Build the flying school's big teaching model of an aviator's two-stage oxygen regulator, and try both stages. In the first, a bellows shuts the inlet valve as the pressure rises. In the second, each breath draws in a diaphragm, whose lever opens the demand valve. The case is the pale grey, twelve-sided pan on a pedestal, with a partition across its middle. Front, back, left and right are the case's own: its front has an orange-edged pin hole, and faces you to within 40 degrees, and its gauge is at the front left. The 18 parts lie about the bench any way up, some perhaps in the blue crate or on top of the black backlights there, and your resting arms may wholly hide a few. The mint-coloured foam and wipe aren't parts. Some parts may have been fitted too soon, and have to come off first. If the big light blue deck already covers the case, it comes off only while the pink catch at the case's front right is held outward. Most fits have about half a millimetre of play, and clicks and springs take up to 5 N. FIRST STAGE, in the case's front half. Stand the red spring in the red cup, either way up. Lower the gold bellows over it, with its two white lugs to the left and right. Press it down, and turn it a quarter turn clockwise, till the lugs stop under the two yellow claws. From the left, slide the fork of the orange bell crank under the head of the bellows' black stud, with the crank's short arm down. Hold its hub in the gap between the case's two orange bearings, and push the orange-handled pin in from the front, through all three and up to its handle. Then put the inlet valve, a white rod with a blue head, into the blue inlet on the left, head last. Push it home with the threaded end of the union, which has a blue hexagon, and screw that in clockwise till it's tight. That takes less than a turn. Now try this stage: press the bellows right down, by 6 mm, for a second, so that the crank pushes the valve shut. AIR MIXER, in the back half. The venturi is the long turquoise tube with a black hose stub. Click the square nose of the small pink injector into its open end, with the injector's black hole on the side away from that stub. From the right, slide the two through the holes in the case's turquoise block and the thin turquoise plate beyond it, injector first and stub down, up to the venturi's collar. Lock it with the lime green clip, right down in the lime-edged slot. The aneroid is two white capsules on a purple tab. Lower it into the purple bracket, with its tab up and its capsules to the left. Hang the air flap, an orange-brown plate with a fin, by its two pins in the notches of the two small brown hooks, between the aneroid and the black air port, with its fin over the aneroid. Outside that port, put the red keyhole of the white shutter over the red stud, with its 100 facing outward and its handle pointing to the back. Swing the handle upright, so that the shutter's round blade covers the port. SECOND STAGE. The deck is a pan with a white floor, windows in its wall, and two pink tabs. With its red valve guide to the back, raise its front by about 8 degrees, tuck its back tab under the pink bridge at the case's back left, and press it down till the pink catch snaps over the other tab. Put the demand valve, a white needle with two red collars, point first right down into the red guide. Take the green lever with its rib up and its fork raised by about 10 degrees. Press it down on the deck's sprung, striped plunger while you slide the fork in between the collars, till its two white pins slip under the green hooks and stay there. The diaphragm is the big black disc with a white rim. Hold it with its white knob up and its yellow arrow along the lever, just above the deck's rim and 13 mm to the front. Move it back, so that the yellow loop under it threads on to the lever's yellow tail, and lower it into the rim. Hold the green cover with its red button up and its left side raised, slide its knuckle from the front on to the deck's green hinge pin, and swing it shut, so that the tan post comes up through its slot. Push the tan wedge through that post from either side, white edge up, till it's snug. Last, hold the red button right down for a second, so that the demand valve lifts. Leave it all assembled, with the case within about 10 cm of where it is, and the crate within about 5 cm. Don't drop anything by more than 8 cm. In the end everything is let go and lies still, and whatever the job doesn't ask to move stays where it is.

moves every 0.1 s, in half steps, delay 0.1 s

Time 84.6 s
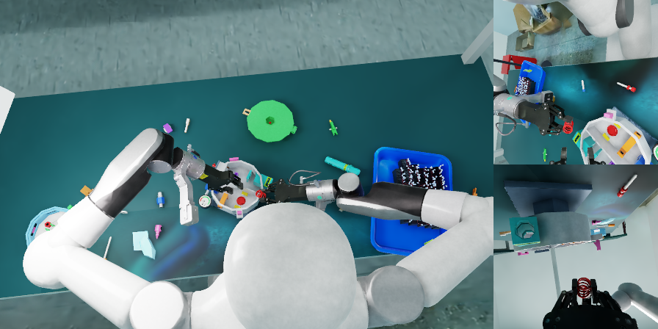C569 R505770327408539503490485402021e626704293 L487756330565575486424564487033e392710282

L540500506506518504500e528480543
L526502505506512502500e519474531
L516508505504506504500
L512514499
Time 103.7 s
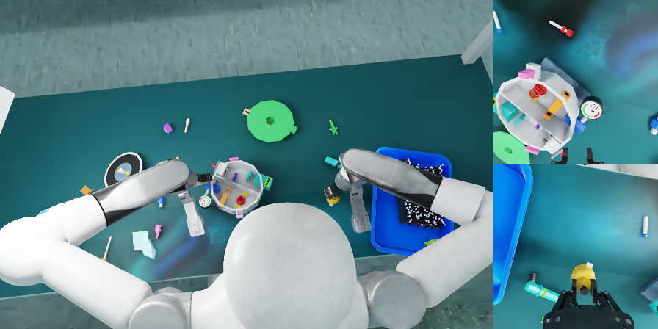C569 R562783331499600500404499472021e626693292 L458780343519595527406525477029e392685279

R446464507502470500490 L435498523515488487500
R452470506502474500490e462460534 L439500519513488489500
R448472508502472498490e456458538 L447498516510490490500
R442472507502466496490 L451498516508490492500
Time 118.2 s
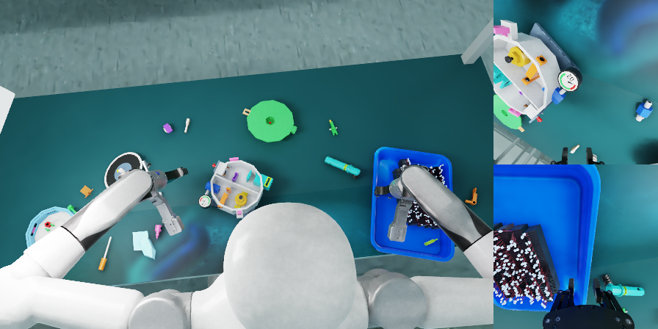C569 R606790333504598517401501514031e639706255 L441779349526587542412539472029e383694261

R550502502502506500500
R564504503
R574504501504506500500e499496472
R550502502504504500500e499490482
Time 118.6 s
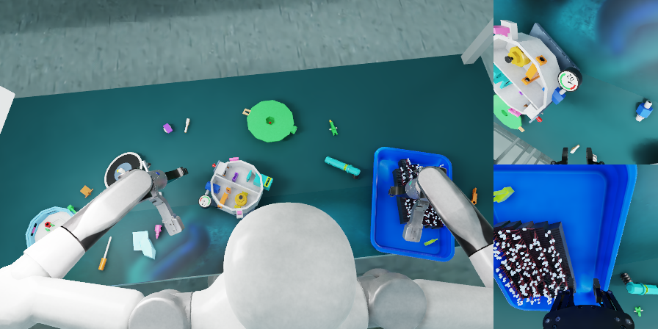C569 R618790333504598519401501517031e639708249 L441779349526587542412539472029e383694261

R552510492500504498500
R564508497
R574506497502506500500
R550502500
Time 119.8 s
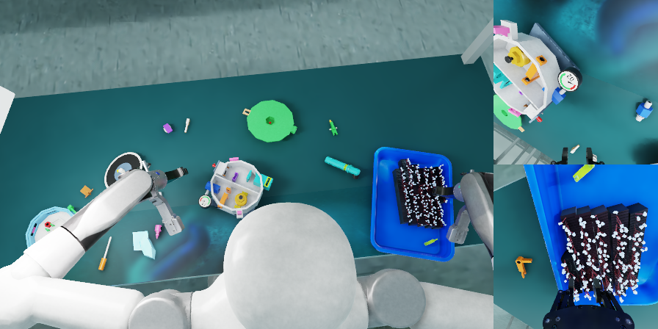C569 R654793334506597524403500523031e639705244 L441779349526587542412539472029e383694261

R548506498500502498500e501482514
R562506501502502498500e503480520
R576510494500504498500
R548508496
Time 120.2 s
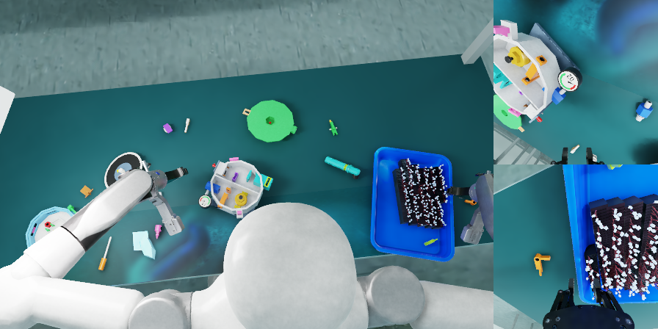C569 R666794334507596526403500525031e639703247 L441779349526587542412539472029e383694261

R546504502502504500500
R560506503
R574508497500504498500
R546506498
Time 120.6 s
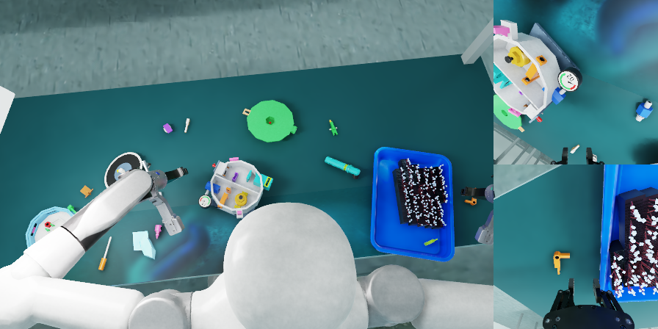C569 R677795334507596527404499527031e639703251 L441779349526587542412539472029e383694261

R536516502500502498500
R536524504
R536526500500502500500
R530522501
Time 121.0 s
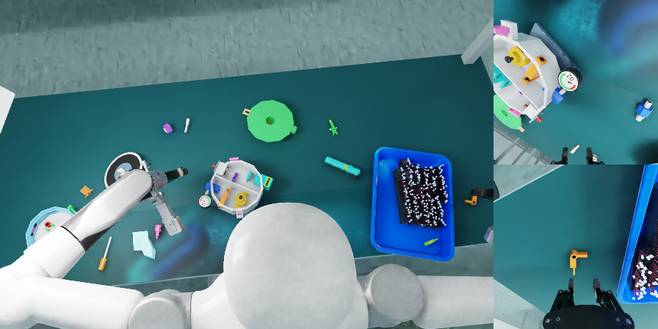C569 R685798334508596528404500528031e639703256 L441779349526587542412539472029e383694261

R516512499
R504514500
R500518502
R500520500
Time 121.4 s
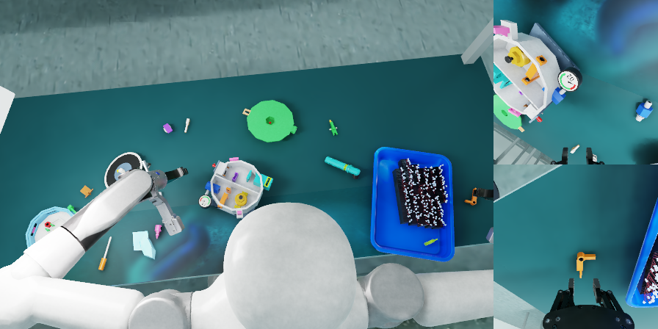C569 R689801335508596528404499529031e638703261 L441779349526587542412539472029e383694261

R502518500
R502516500
R500516502
R500516502
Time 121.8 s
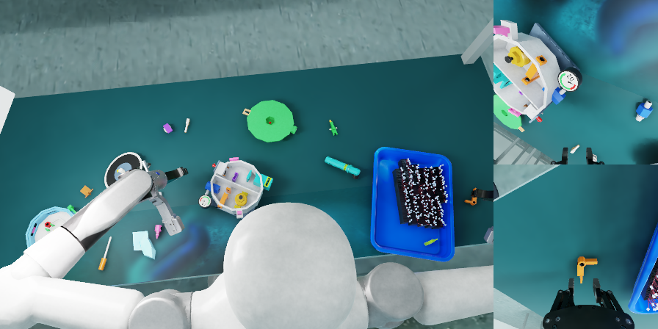C569 R689805335508596528404500529031e638704264 L441779349526587542412539472029e383694261

R500510500
R500504498
hold
hold
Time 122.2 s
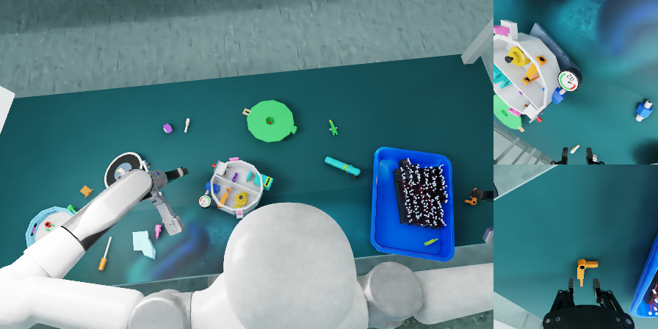C569 R689806335508596528404500529031e638704265 L441779349526587542412539472029e383694261

hold
R504512506500500496500
R508520510502500494500
R504516504
R506514500
R506514504
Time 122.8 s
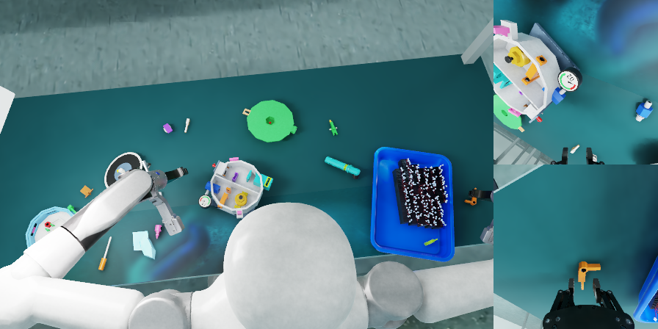C569 R690809336510595529404502529031e637705267 L441779349526587542412539472029e383694261

R502516504498500498500
R502510500
R502510502
R502512502
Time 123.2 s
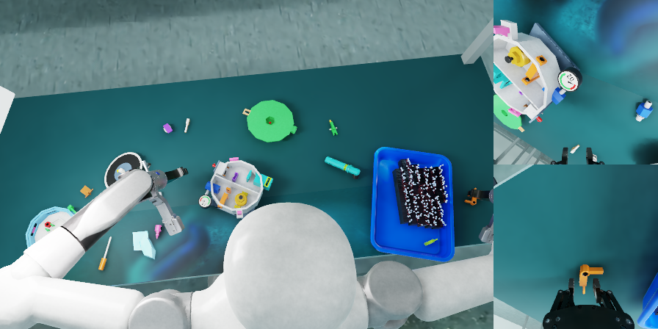C569 R691811337511595528404503529031e637706270 L441779349526587542412539472029e383694261

R500514504
R502510502
R500504500500500500469
R500502498500500500469
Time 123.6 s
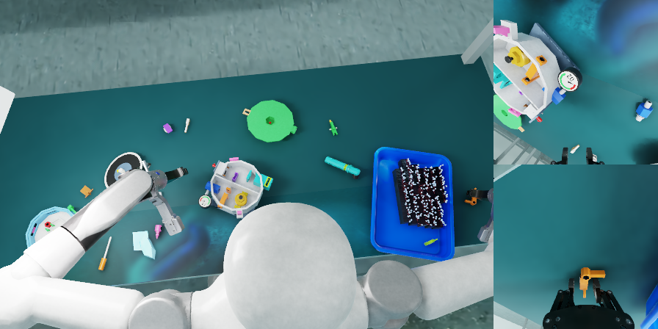C569 R691813338511595528404503529024e636708272 L441779349526587542412539472029e383694261

R500500498500500500482
R500500498500500500490
R500500500500500500490
R500500500500500500490
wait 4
R500476500 L518488505504502496491
R500454500 L538476510508502492491
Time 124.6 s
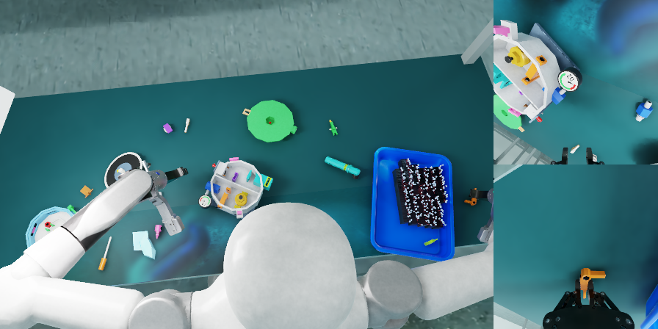C569 R691813337511595528404503529011e636707271 L442779349526587542413540472028e383694261

R481438511502504502490 L565460517515502489494
R459434516502504506490 L583450520519502487500
R439450523504504510490 L577454516517504487500
R433468523504506510490 L565462513513504489500
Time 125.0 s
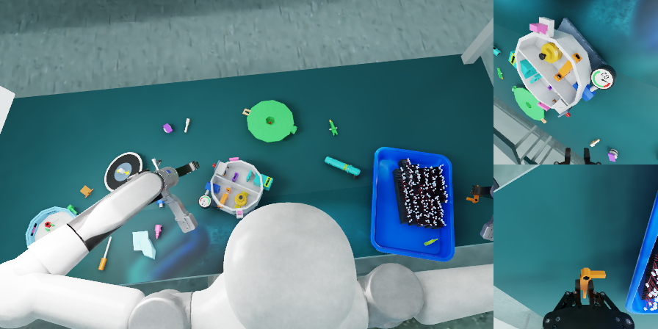C569 R686803338510596526405502531011e638704264 L455771353533580551416549477021e384694264

R427478521500504510490 L561464515512502491500
R455486514 L542476508508502494500
R455486514502502506490 L540478506508504492500e503508512
R441486511500504508490 L551470512510502490500e505508518
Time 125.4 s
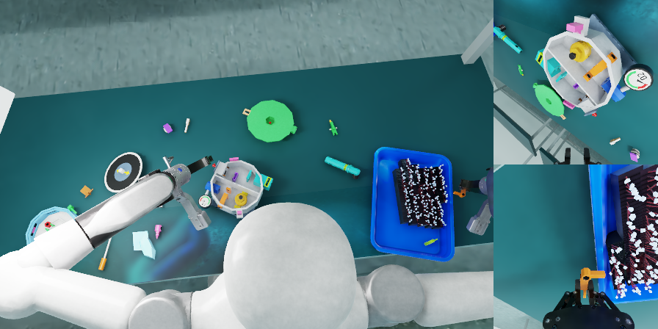C569 R674799341506597525406497534011e639703260 L465764356538573556419556483021e385693268

R427482519500504510490 L562466511512502491500
R453486514500502506490 L542478504508502494500
R455486512500502506490 L540478506508504494500
R441486511498504508490 L551468512510502490500
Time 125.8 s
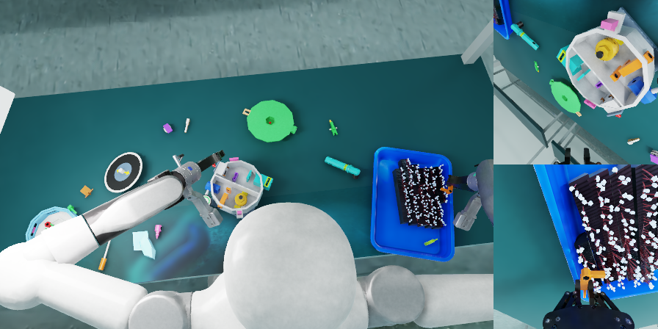C569 R663797343501597524407492537011e639703258 L474759358542567561422561487021e386693272

R427482519498502508490 L561464513513502489500
R453486514 L542478506508502494500
R451486514500502506490 L538484508506504496500
R439486513498504508490 L545482516508502494500
